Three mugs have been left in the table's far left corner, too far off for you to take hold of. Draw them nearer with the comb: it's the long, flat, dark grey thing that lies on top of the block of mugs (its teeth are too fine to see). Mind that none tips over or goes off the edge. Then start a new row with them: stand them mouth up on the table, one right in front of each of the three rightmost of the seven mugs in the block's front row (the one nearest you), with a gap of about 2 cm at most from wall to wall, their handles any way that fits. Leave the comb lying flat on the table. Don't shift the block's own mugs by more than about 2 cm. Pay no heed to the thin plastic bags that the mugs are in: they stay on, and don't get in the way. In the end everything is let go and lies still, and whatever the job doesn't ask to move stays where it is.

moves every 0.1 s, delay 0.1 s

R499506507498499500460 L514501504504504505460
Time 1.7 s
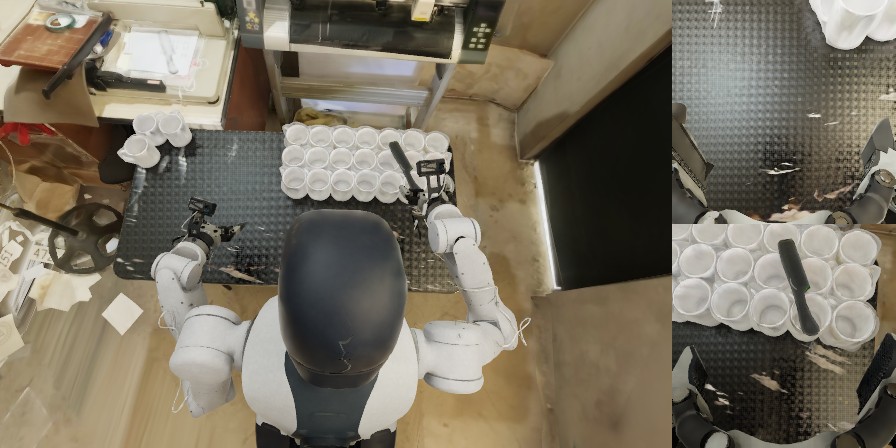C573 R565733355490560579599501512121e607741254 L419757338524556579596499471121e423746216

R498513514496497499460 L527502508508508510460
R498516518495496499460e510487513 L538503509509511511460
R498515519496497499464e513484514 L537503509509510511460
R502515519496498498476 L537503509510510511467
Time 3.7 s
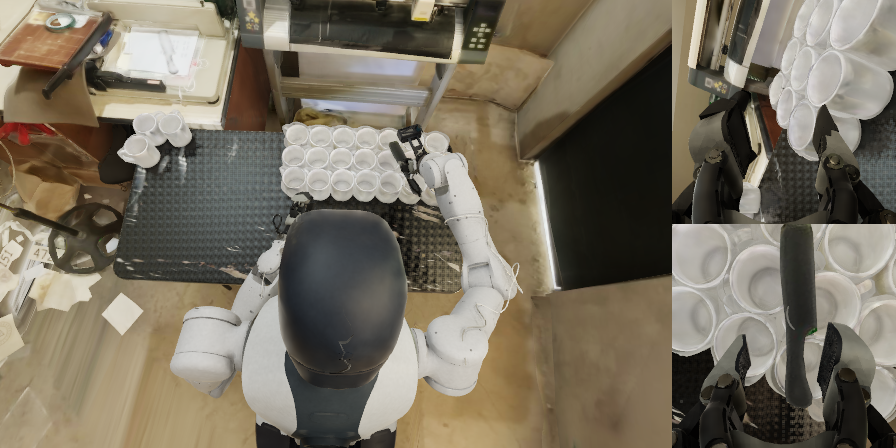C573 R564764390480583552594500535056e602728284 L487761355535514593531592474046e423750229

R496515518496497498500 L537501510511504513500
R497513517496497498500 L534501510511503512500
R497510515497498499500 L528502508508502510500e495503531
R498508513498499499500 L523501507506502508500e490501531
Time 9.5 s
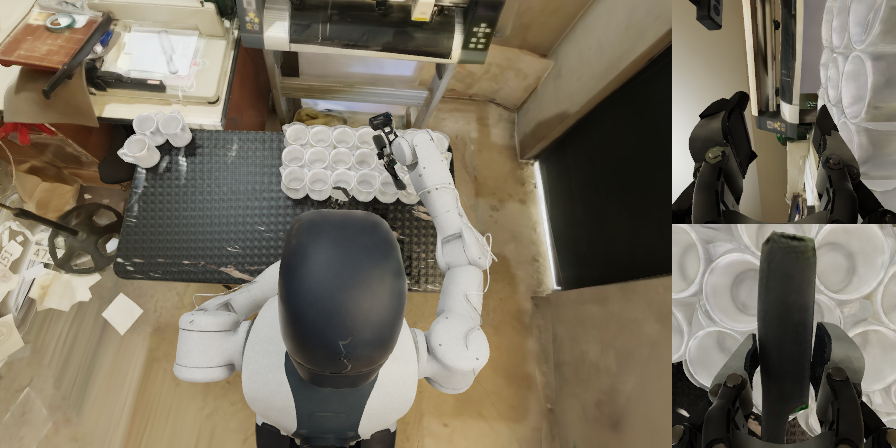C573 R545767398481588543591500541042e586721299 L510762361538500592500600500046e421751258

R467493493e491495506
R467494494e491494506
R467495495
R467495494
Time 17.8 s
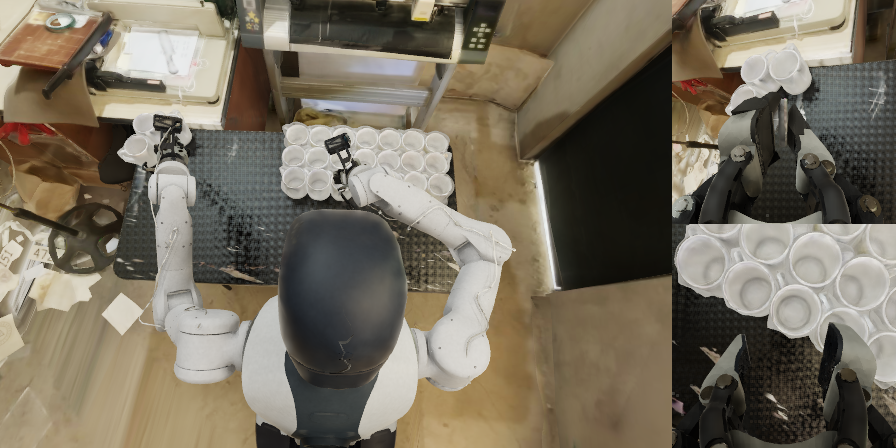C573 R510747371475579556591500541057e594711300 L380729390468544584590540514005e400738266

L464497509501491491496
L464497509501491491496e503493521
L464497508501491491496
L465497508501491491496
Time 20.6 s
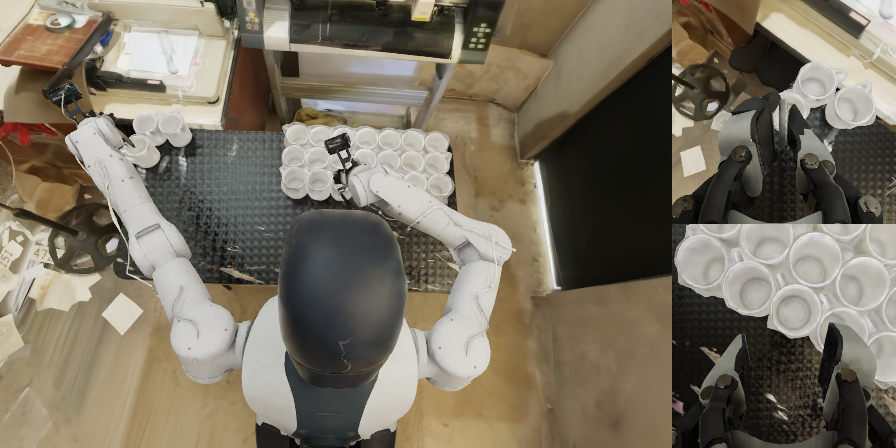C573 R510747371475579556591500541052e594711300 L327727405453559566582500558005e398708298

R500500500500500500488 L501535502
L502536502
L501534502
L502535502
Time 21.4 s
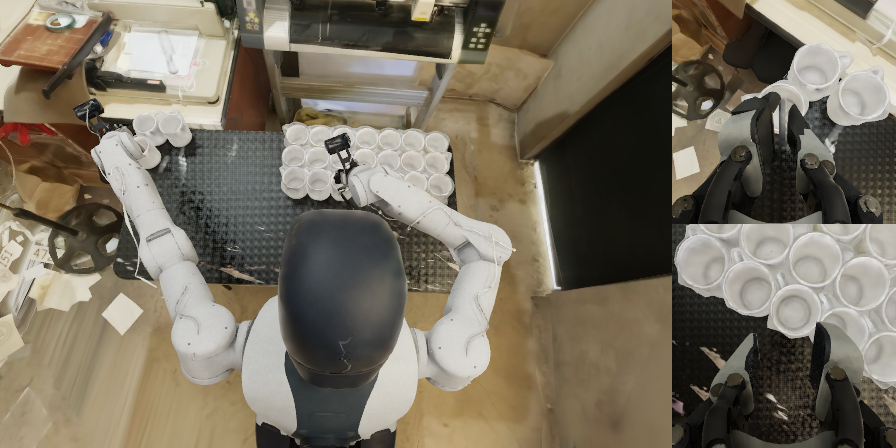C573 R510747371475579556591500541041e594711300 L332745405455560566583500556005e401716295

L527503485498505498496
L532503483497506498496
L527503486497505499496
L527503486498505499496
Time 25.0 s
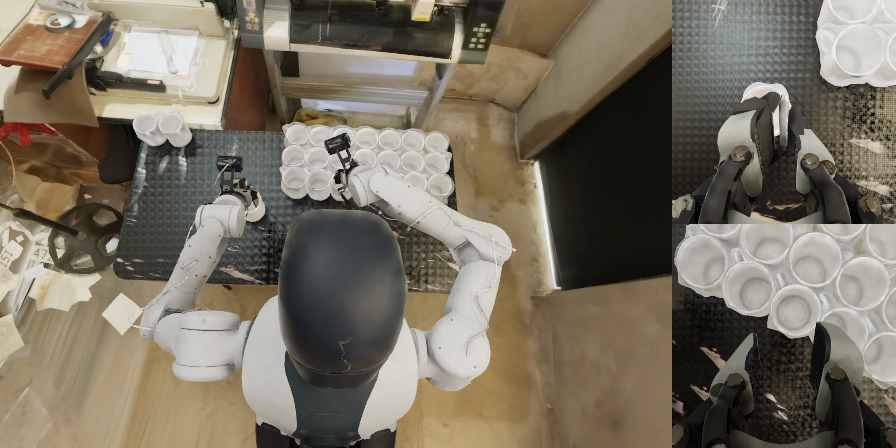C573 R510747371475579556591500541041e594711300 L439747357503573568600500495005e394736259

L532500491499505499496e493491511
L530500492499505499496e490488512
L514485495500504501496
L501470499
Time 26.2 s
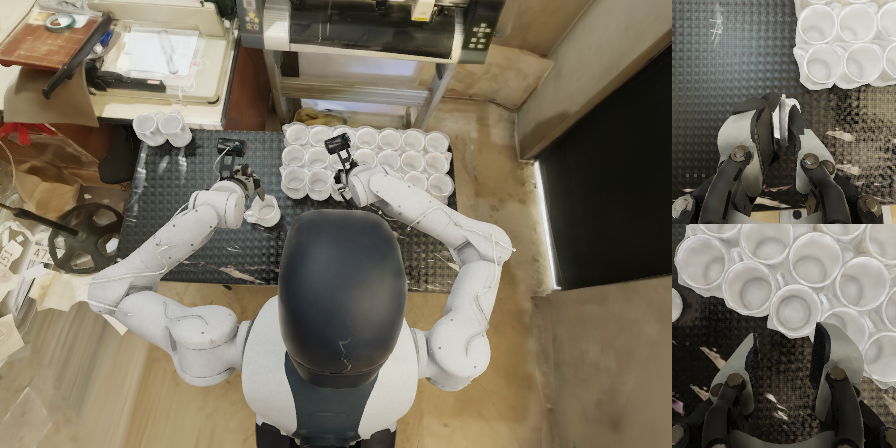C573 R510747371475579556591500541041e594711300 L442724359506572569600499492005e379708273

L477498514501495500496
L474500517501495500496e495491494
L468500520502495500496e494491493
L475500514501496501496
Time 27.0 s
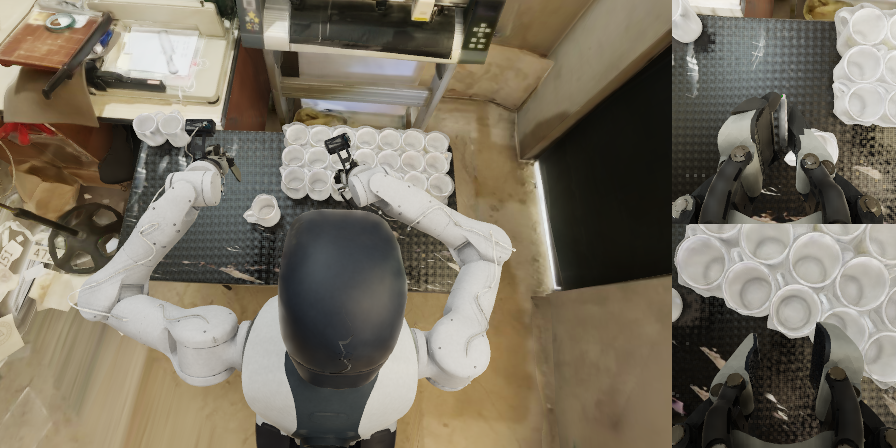C573 R510747371475579556591500541040e593711300 L420723375496568573600500506005e377705270

R488505497501501501500 L478503514501496500496
R477510494 L474503517502496500496
R468515490500501500500 L469502520502494500496
R476512493 L478502514501495500496
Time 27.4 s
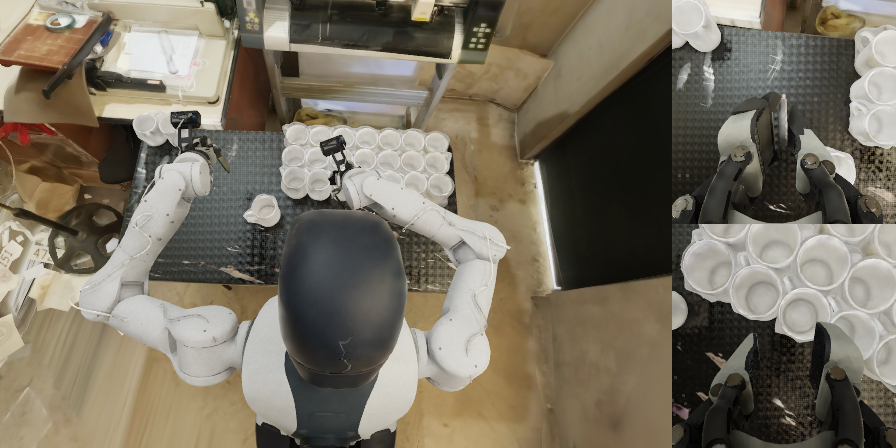C573 R505749371476578558592500539040e590713301 L412724381492567574599500511005e377706270

R475511493501500500500 L479502515501496500496
R473512493501501501500 L475502518502496500496
R468515490501501501500 L469502520502495500496
R476511493e478515499 L479502514501496500496
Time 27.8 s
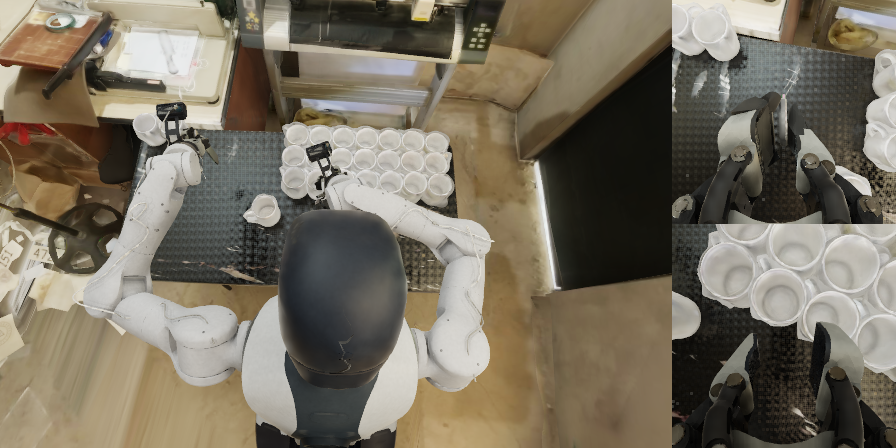C573 R495753369476577559593500537040e582715303 L401724388487565575599500517005e378707272

R476512492500501500500e476517497 L478502515502496500496
R472513491 L475502519502496500496
R467515489500501501500 L469503520502494500496
R475510493 L479502515502496500496
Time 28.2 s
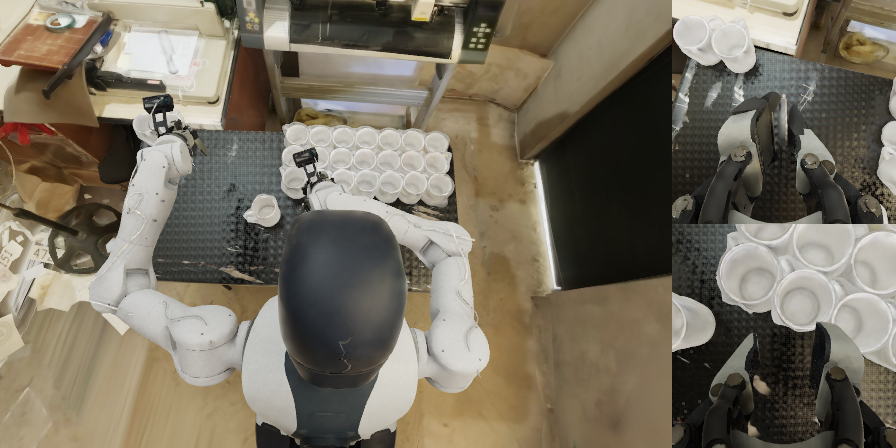C573 R485758367478576561594500535040e573720303 L391725396482562576597500523005e380708275

R476512492500501500500e475516493 L479502515501496500496
R473512493501502501500e470518490 L475502518501496500496
R466516487 L470502520502495500496
R475511491500501501500 L479502515502496500496
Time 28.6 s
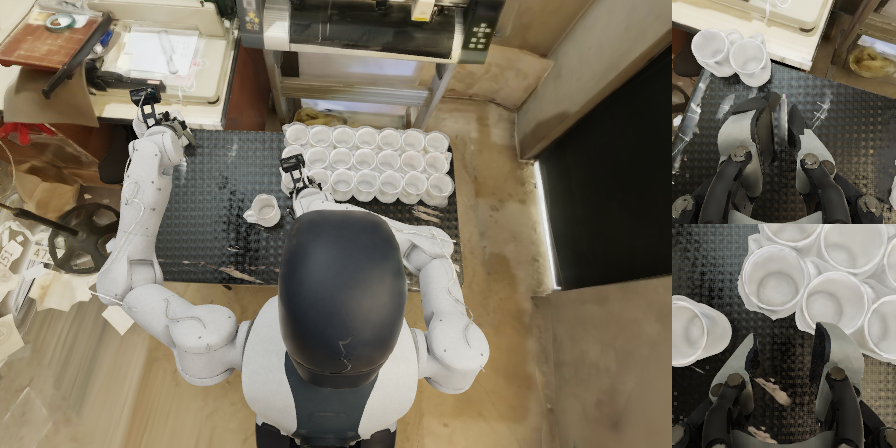C573 R475762365479575562594499533040e563725301 L381725403477560576596500529005e383708279

R477510493e473513488 L479502515502496500496
R473513493501502500500e468517483 L475502518502496500496
R468516488 L471502519501494500496e514501520
R474511489 L479502515501496500496e513501517
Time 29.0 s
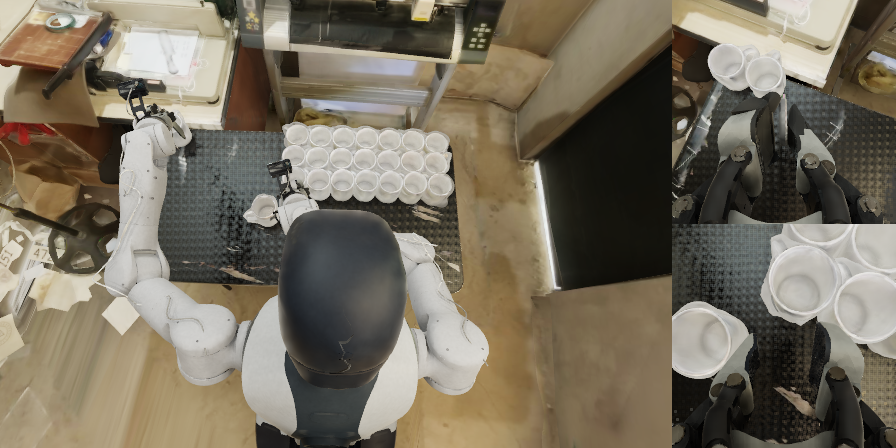C573 R466766364480574564595499531040e552730297 L371726410471558576594501535005e386708284

R480508493500501501500 L484501514502497499496
R483508495e477512482 L483500512502497500496
R483508494500501500500e477513480 L485500511501497500496
R485509492 L489501509
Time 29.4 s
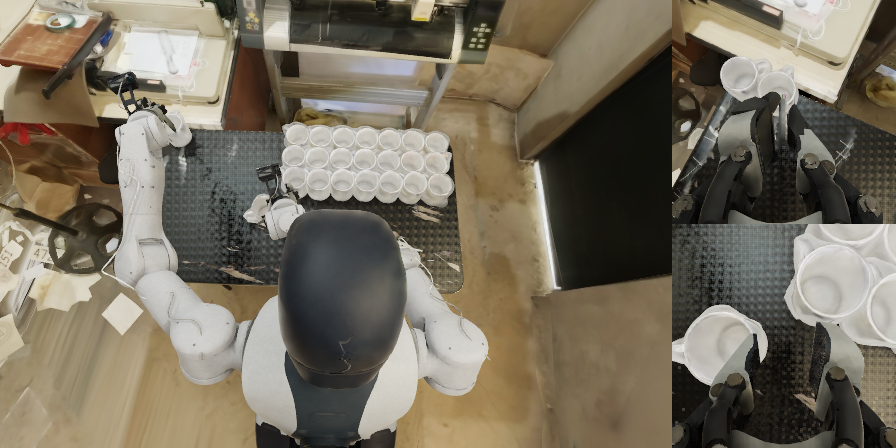C573 R458769363481573566596499529040e543732293 L363726415468556576592500539005e390708290

R487506494 L492501507501498500496
R491504497500501500500 L493500506
R493503497e489506487 L495502505
R493502497e489508486 L496501504
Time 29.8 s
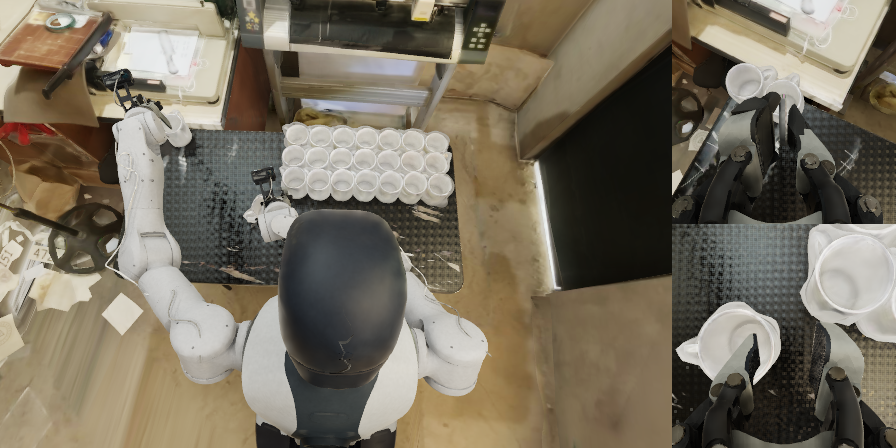C573 R454771362482573566596498528040e537734289 L359727418466556576591500541005e393706293

R493505495 L496501504500499500496
R493504496500500501500 L497500504
R494503498 L497500504500499500496
R496502498 L498500503
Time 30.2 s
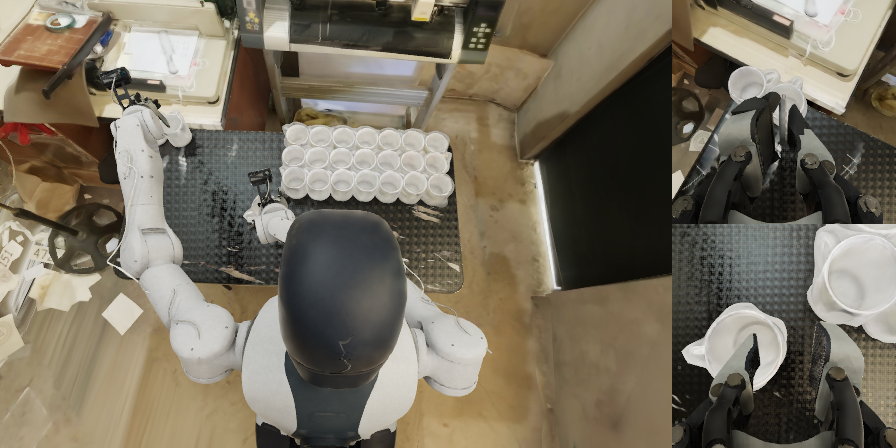C573 R452772361481573566596499528040e534735286 L357727420465555575591500542005e394705295

R498501499e495503493
Re496503494 L502501501
R499502497
R499501498
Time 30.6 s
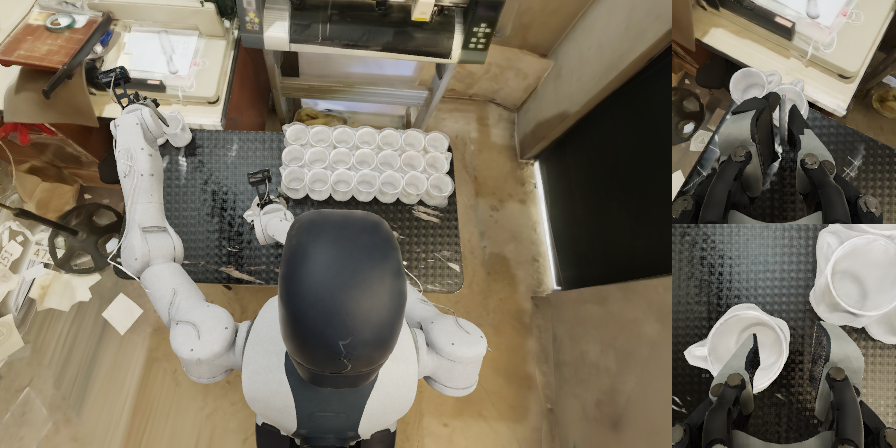C573 R451773361481573566596499528040e533736284 L357727420464555575590500543005e395705296

hold
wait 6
L498514503
L497528506501500500496
R500511499500502500500 L497535506
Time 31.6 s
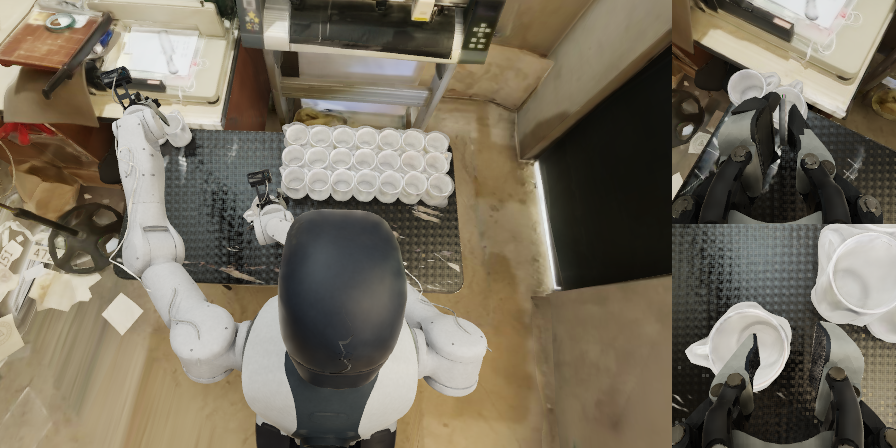C573 R451773360481573566596500528040e533736284 L357731422464554576590500543005e396706297

R499520498 L497530504
R499524497499502500500 L497522504
R499514498e493505488 L498511502
R499511498e493504489 L499508502
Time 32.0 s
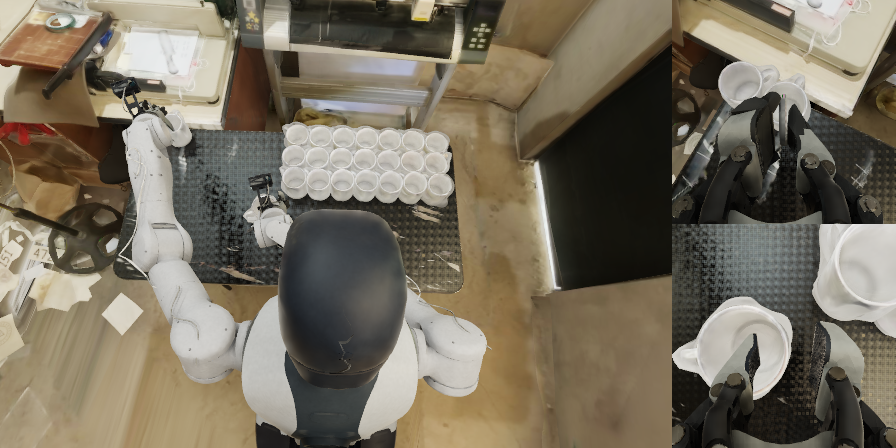C573 R451779360483573567597499525040e531738281 L356741423464555576590500543005e399707298

R498511497 L498509503501500501496
R499512498500501500500 L498511502
R499509499 L499509501
R499508499 L499506501
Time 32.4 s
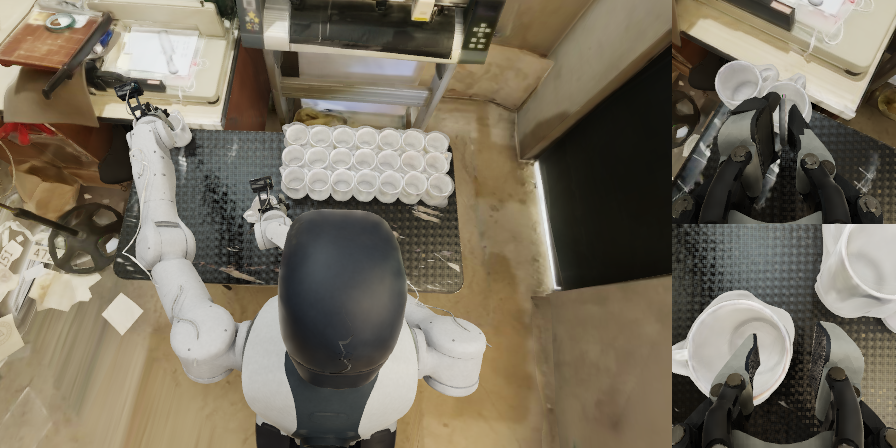C573 R451783360484573567597500524040e529739278 L356744424464554576590500543005e401707300

R499507500 L499505502
R499506499500501500500 L499504502
R499506499 L499505502
R499505499 L499504502
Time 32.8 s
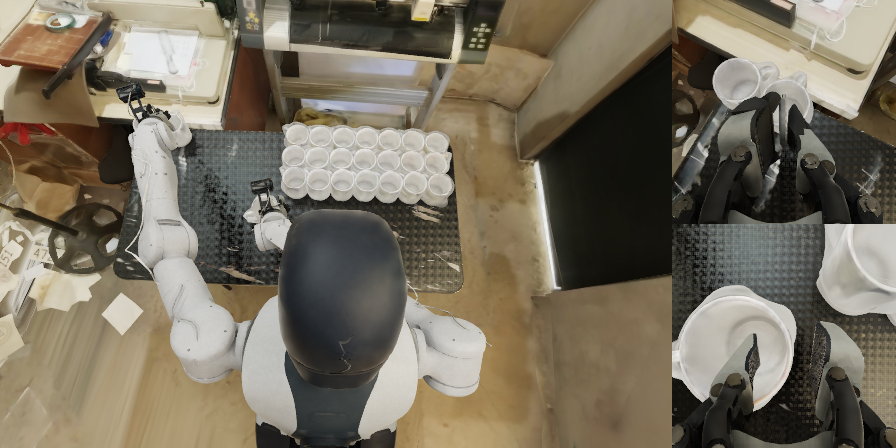C573 R450786359484573567597500523040e528739277 L355747425464554576590500543005e402707301

R500503500
hold
hold
hold
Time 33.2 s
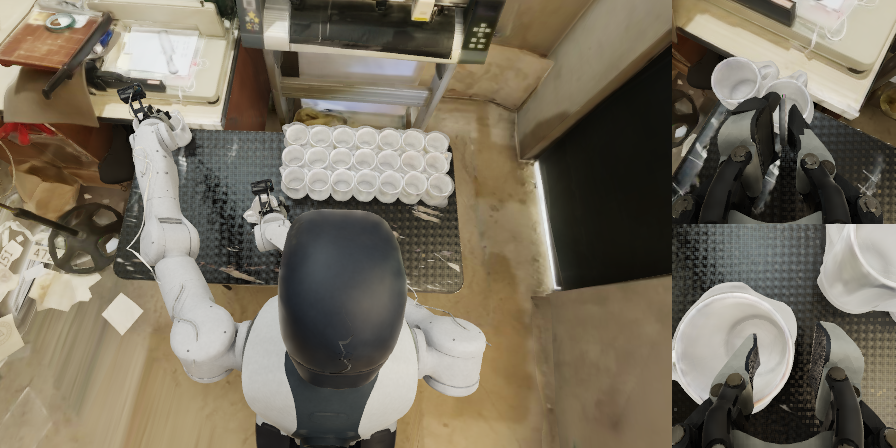C573 R450787359484573567597500523040e528739277 L355748425464554576590500543005e403707302

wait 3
R500500500500500500460
R500500500500500500460
R500500500500500500472
R500500500500500500492
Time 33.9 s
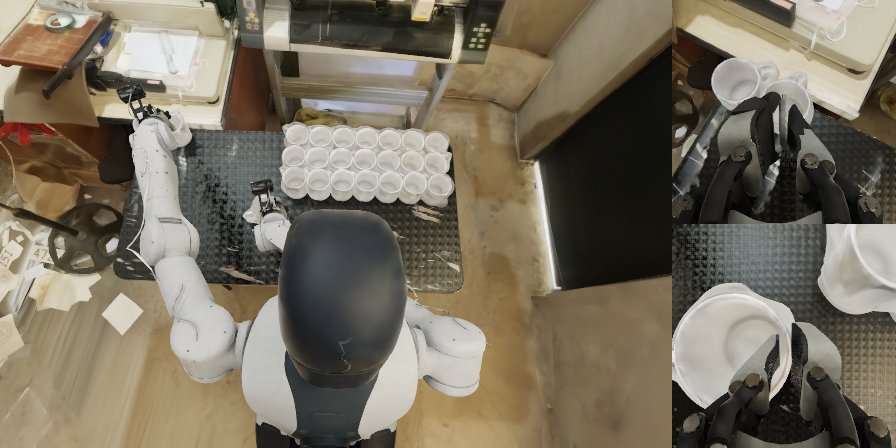C573 R450787359484573567597500523007e528739277 L355748425464554576590500543005e403706302

R500500500500500500494
R500500500500500500494
R500500500500500500494
R500488500
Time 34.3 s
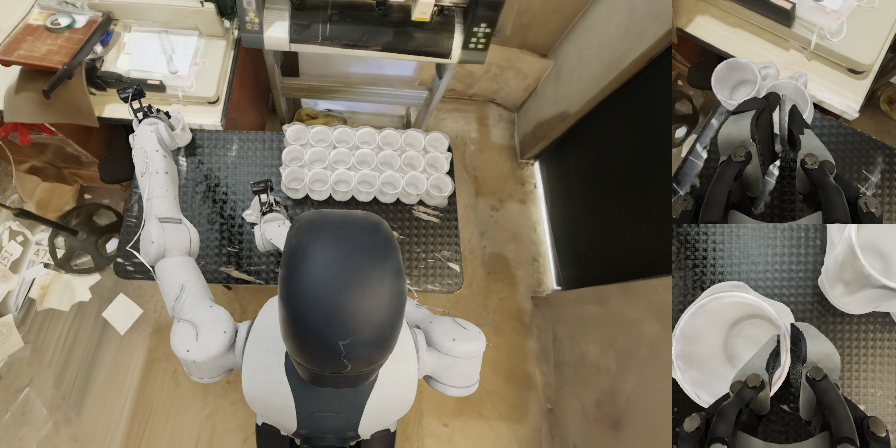C573 R450787359484573567597500523007e528739277 L355748425464554576590500543005e403706302

R500475500
R499477503
R498486504
R500497502
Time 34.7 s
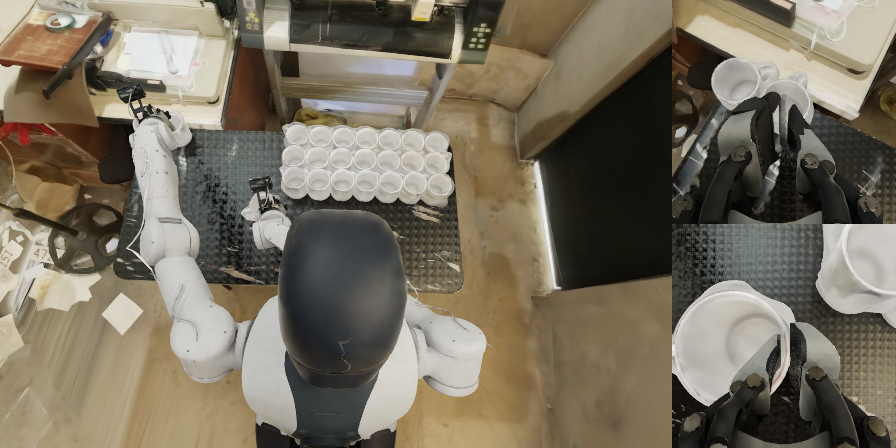C573 R450782359484574566597500523006e529738279 L355748425464554576590500543005e403706302

R499497501
R499497501
R499497501
R499497501
R499497501
R499497501
R499497501
R499498501
R499498501
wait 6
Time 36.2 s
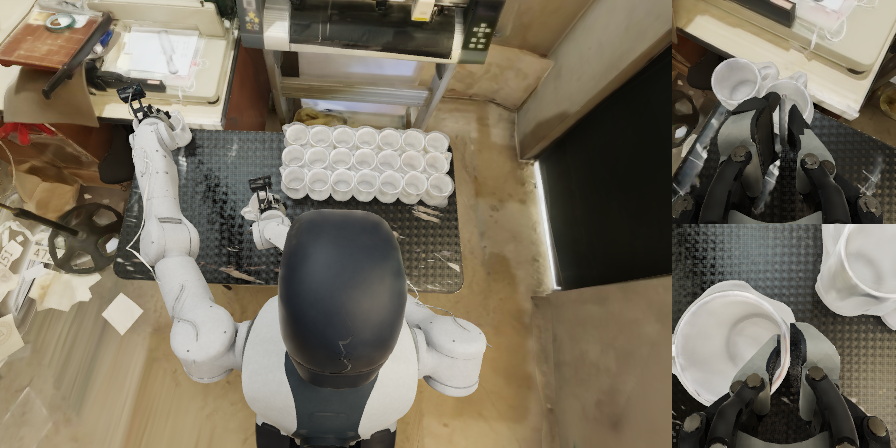C573 R450781359484573567597500523006e530739279 L355748425464554576590500543005e403707301

hold
R515500499500499500495 L495500493
R530500498500497500495 L491500486500499499496
R534502499 L488501484
R535504499500497499495 L493502483498498499496
R536502498500496500495e532518490 L498501482497498499496
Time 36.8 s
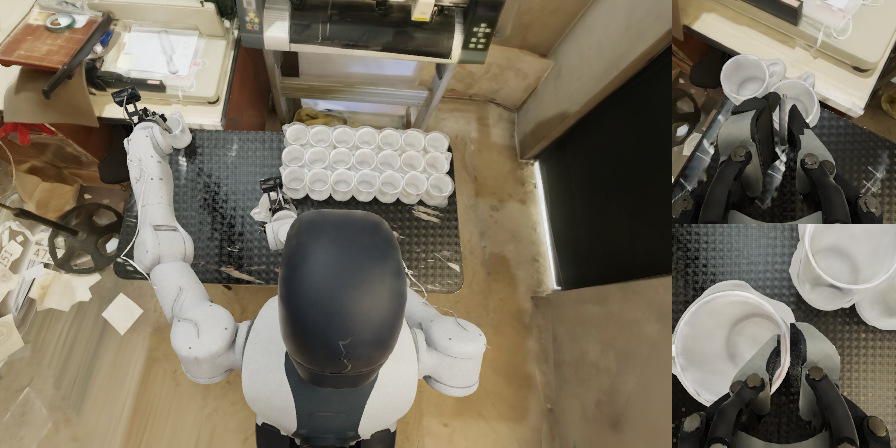C573 R461780358481573566596500527006e541744278 L352747420463555575590499544005e398710296

R534503498e527517487 L499501483497498499496
R535504497498498500495 L499501477497497498496
R536502497499496500495 L499500470496496497496
R535501500 L498501471496497498496
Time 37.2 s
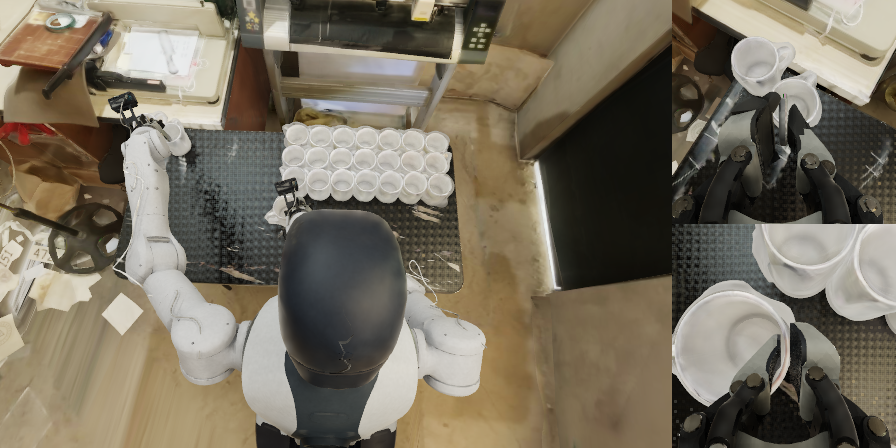C573 R474780357478573565595500533006e553749275 L352747411462559571588499548005e392712289

R535503498499498500495e528509487 L498501472496498498496
R536503496499496500495e530508486 L499501469496497498496
R534503498 L497501472496496498496
R535503498500498499495 L499502472496497498496
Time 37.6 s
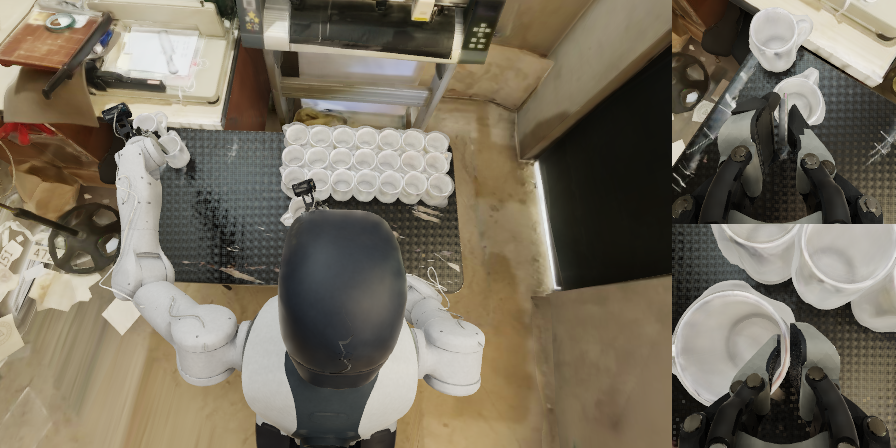C573 R485780356475573564593500536006e563752271 L351746401461563567586499551005e386713281

R536501497500497500495 L499502469496497498496
R535501499499498500495 L497502471496497498496
R536502499499498500495 L497502471496497498496e492501480
R537501498500497500495 L498502469496496497496e492501478
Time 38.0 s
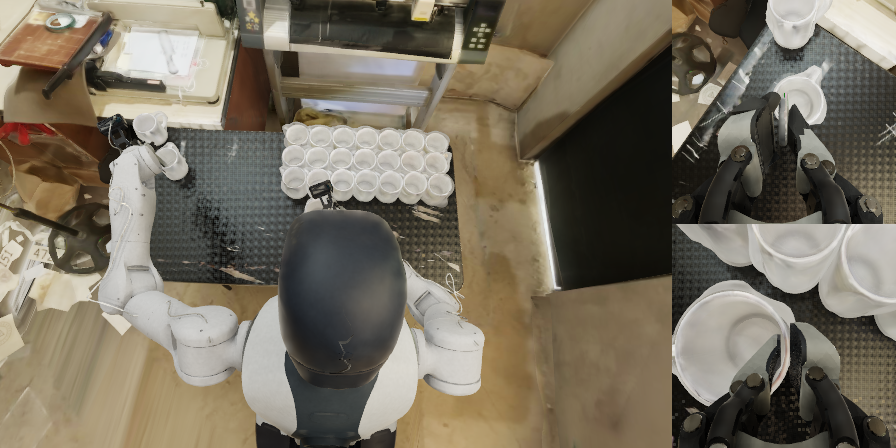C573 R498780355473573563592500540006e575752267 L350747390460568561584500555005e381713273

R535502498500498499495 L498503471497496497496
R535502498500497499495 L498502471497497498496
R536501497500496500495 L498502468496496497496
R536501499 L498502471496497498496
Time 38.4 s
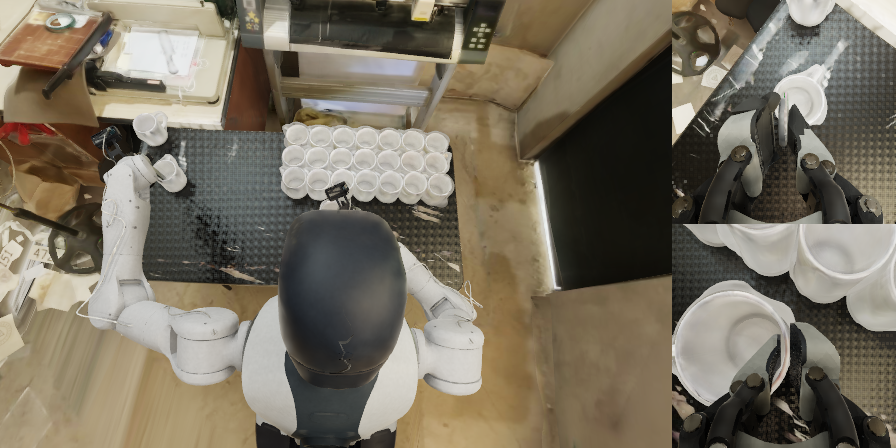C573 R512780353469573561589500545006e587751262 L349747377459573555580499560005e377711264

R536501499500498500495 L499502475498498499496
R536501497500497500495 L500502477499498500496
R536502498499498499495 L500502480499498500496
R533501498499498499495 L500487492e499498496
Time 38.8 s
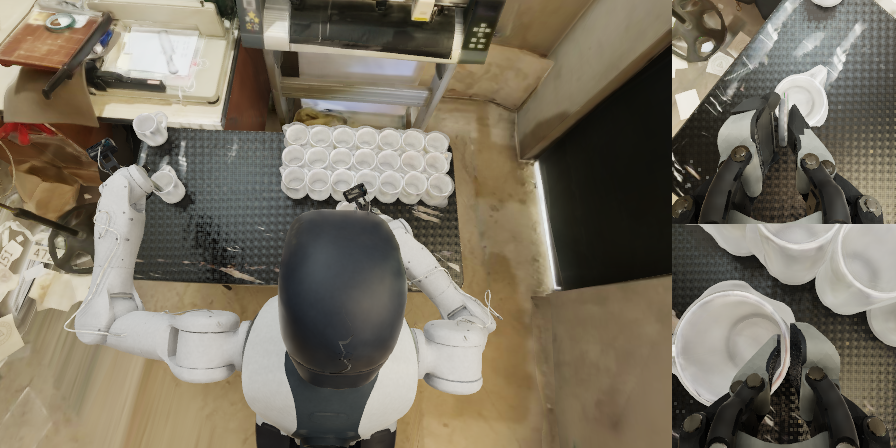C573 R525780352467573560588500548006e597747256 L348748369458574553578500562005e375708258

R533500499500497500495 L500471502e499494507
R536501499 L500461508
R537502499500498499495 L499460505
R535501499500497499495 L499462502
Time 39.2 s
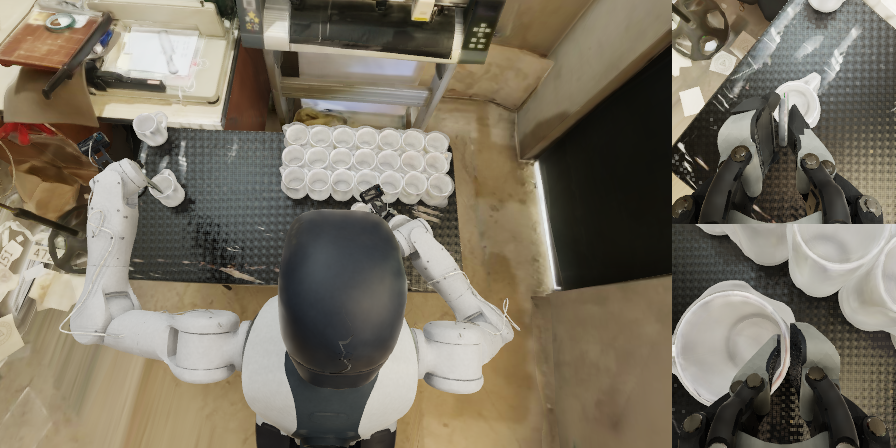C573 R536780351464573559586500552006e605743252 L348737369459575552578500562005e374706259

R536501500500498499495 L499462501
R536502503499498499495 L496475516504501503496
R537503504 L492487530507502505496
R536502506500499500495 L495498534506503505496
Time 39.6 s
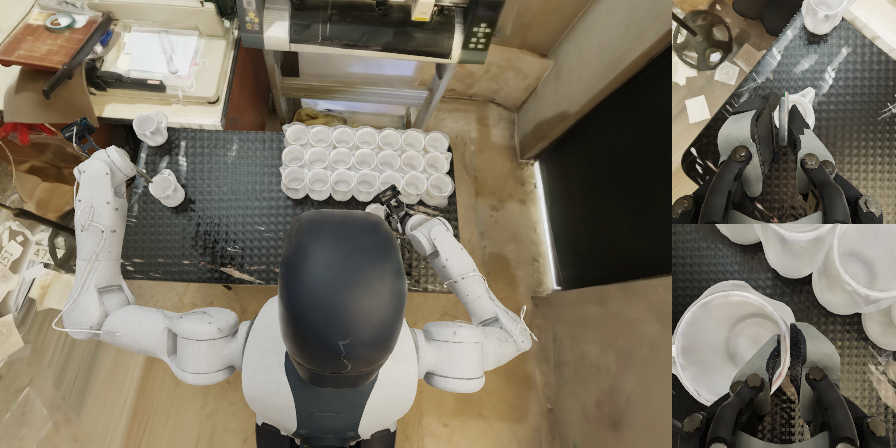C573 R550780352462573557583500556006e613737248 L346725375456570557579500561005e374703263

R535502507 L494501535507503505496
R535503507499499499495 L493504536508503505496
R535503508 L494508535507503505496
R534503510500499500495 L494507535507503505496
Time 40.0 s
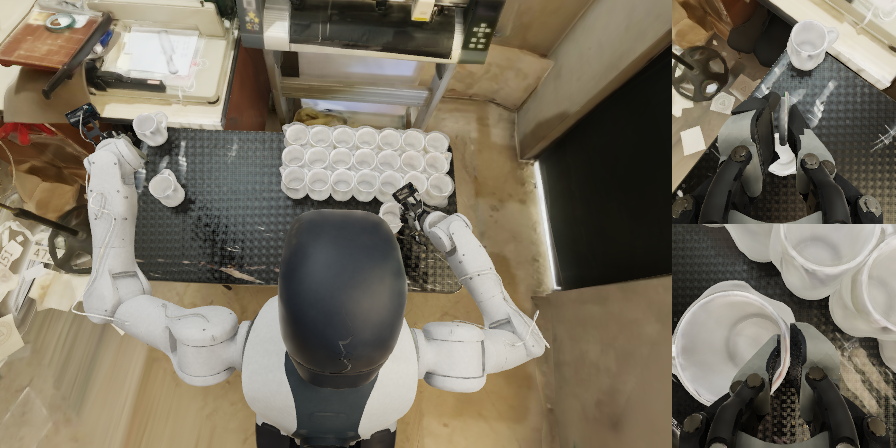C573 R561781353461573556582500558006e617733246 L344725388454561565582500558005e378708271

R534502511 L493507535508503505496
R532502510500500500495 L493507532507502504496
R522500507 L496506520504501502496
R514502508 L498504517503501502496
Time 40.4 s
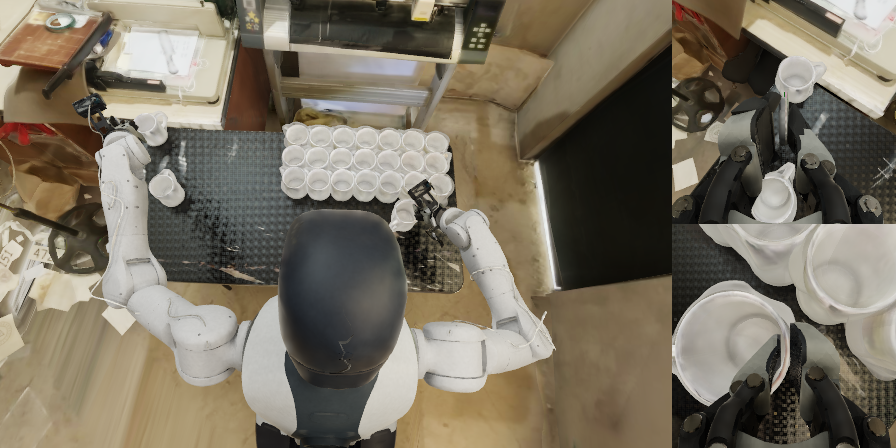C573 R573783357460573555581500559006e619730247 L342728402453550573584500554005e384712279

R510504509500499500495 L496503517504502503496
R509505509 L498504516504502502496
R508504507 L497504512
R506503506 L498503510502500501496
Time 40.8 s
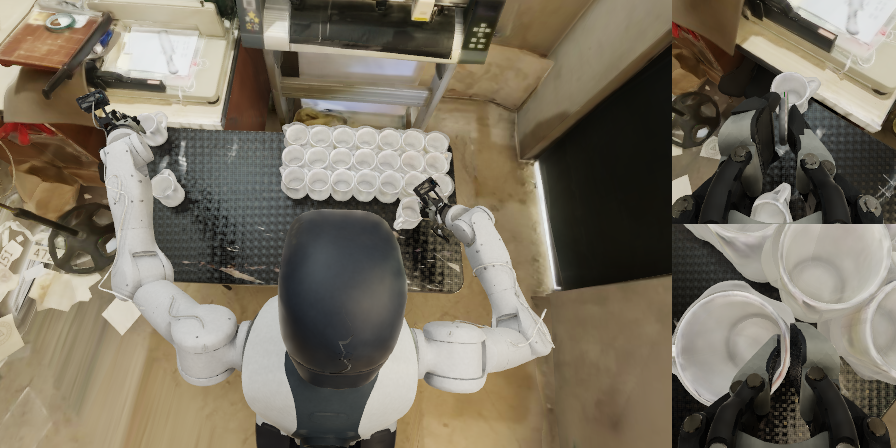C573 R577784359460573555580499559006e619730248 L341729408453545576585500553005e387713283

R505502505 L498501509
R504502504 L499502507501501501496
R503502503 L499501506502501501496
R503502503 L499502506
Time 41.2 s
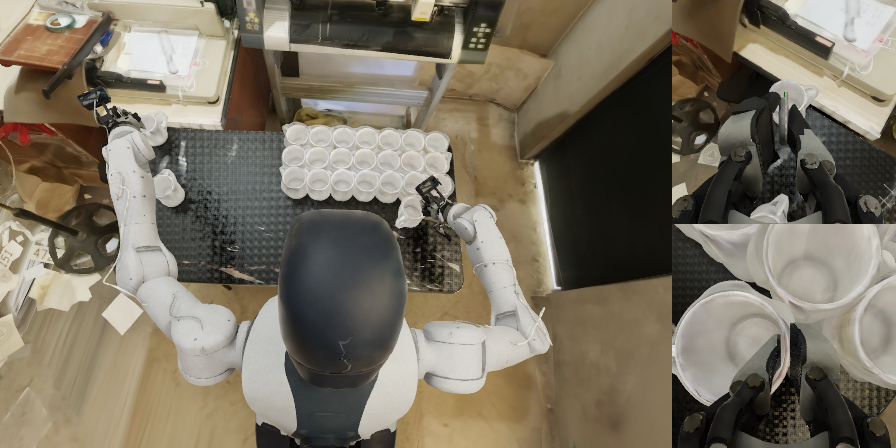C573 R579786361460573555580499559006e619730249 L340729411453542578586500552005e389712286

R503501504 L499502506501500501496
R504501503 L499500506
R502500502 L500501503
hold
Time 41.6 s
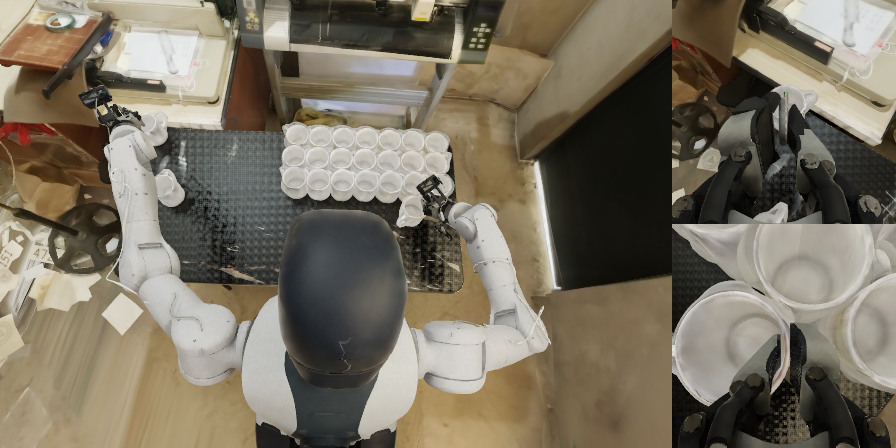C573 R580786362460573555580499559006e618731250 L340730413453541578586500552005e390712287

hold
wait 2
R501500500500500500521 L498510503
R500500500500500500521 L495520506
R499485499500500500516 L495525506500500500496
